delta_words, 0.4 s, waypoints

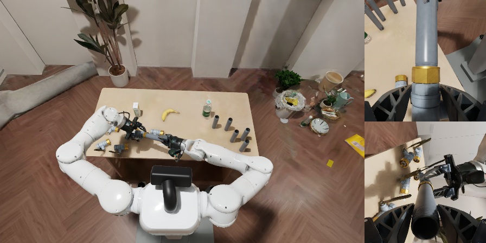R -102 1065 554, -85 33 40, -31 -94 14, 33. L -220 1110 606, 66 75 -8, -34 20 -92, 40. Camera 1273, 2 84 54, 100 -2 0

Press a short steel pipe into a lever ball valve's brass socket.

R left 1 down 1 away 1 tipaway 0 close 15 L right 3 up 2 near 1 tipaway 0 close 18
